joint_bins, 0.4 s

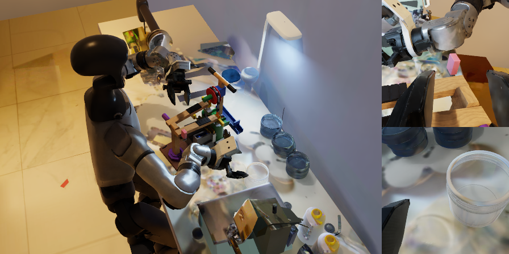R joints -54 -72 76 -29 96 -17 -63, 335 -178 90, 86 -12 -49, -18 -98 -7, 80. L joints -43 59 -13 -21 -75 44 -55, 205 16 218, -16 -98 -14, -96 12 25, 37. Camera -43 -771 1028, 22 63 -75, 94 -33 0

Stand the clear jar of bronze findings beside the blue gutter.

129 137 130 131 126 126 108 255 128 128 128 128 128 128 128 118
